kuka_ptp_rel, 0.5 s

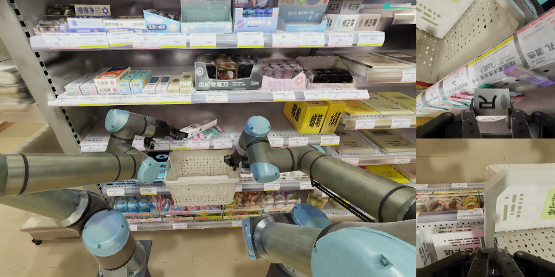R joints 96 -126 148 -137 -86 9, 301 -124 729, 40 11 -91, 0 99 12, 4. L joints 50 -114 146 -180 -96 4, 399 102 852, 57 -62 -54, 74 68 0, 37. Camera -329 15 1316, 83 -3 -56, -4 -100 -1

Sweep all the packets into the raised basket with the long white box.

R: PTP_REL {A1 7.35, A2 4.91, A3 -1.69, A4 -3.43, A5 -3.07, A6 6.65}
R: GRIP(0.5)
L: PTP_REL {A1 4.26, A2 -1.35, A3 0.11, A4 1.92, A5 -0.88, A6 0.73}
L: GRIP(0.0)
